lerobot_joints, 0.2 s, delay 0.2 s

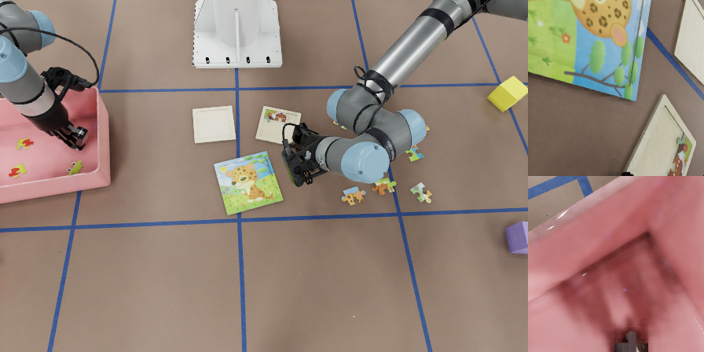R joints 37 -90 104 -66 115 264, 382 -421 26, 0 0 -100, 38 92 0, 27. L joints -39 -130 -64 -114 -157 3, 401 142 18, -57 -30 -76, -68 -35 65, 0. Camera 849 2 815, -41 6 -91, 6 100 4
{"right_j1.pos": 37.2, "right_j2.pos": -89.5, "right_j3.pos": 103.7, "right_j4.pos": -66.1, "right_j5.pos": 114.5, "right_j6.pos": 264.4, "right_grip.pos": 31, "left_j1.pos": -39.4, "left_j2.pos": -130.3, "left_j3.pos": -63.9, "left_j4.pos": -113.8, "left_j5.pos": -156.6, "left_j6.pos": 3.0, "left_grip.pos": 0}

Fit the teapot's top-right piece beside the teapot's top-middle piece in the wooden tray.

{"right_j1.pos": 42.2, "right_j2.pos": -88.2, "right_j3.pos": 114.8, "right_j4.pos": -80.6, "right_j5.pos": 117.6, "right_j6.pos": 240.6, "right_grip.pos": 0, "left_j1.pos": -39.4, "left_j2.pos": -130.3, "left_j3.pos": -63.9, "left_j4.pos": -113.8, "left_j5.pos": -156.6, "left_j6.pos": 3.0, "left_grip.pos": 0}
